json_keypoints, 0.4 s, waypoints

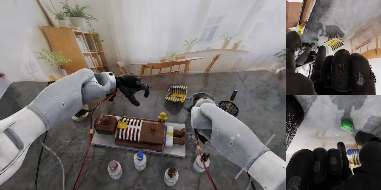R 596 -262 44, 28 31 -91, -75 66 -1, 33, tips -18 -129 217, -4 -164 201, -6 -114 116, 1 -118 100, 4 -112 83. L 561 -2 151, -39 -42 -82, 81 -58 -8, 43, tips -24 141 199, -14 189 192, -14 134 98, -5 130 90, 3 129 80. Camera 93 -19 711, 66 1 -75, -1 -100 -2
{"right": {"points": [561.7, -299.8, 152.4, 615.7, -279.4, 43.9, 575.9, -244.6, 43.5], "thumb": [-17.8, -129.2, 216.9], "index": [-3.9, -163.8, 201.2], "middle": [-6.1, -114.4, 115.7], "ring": [1.1, -117.7, 99.9], "little": [4.0, -112.4, 83.1]}, "left": {"points": [607.5, 48.6, 249.2, 586.4, -20.6, 148.4, 535.4, 15.9, 153.6], "thumb": [-24.3, 140.9, 198.7], "index": [-13.7, 188.7, 191.7], "middle": [-13.6, 134.2, 98.0], "ring": [-4.9, 129.6, 90.4], "little": [3.1, 128.5, 80.1]}}

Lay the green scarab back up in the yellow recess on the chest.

{"right": {"points": [560.3, -300.4, 122.4, 615.0, -281.4, 13.6, 572.7, -244.2, 13.4], "thumb": [-17.1, -129.7, 216.7], "index": [-3.8, -163.7, 201.1], "middle": [-5.9, -114.4, 116.0], "little": [3.9, -112.5, 82.9]}, "left": {"points": [607.4, 48.4, 249.0, 586.1, -20.5, 148.2, 535.6, 15.5, 153.4], "thumb": [-24.5, 140.1, 198.9], "index": [-14.2, 189.4, 191.9], "middle": [-13.5, 134.2, 98.1]}}
